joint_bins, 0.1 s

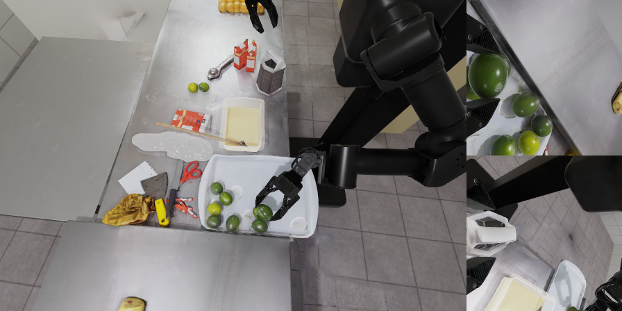R joints -35 -66 33 -113 -32 4 97, 286 -178 276, -46 62 -64, 81 59 -1, 62. L joints 47 29 33 -131 77 25 55, 273 543 89, 48 54 -69, 76 -65 2, 59. Camera 366 705 857, 4 -44 -90, -100 -7 -1

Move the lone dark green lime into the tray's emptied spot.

128 128 128 128 128 128 128 152 123 140 126 131 126 141 111 114
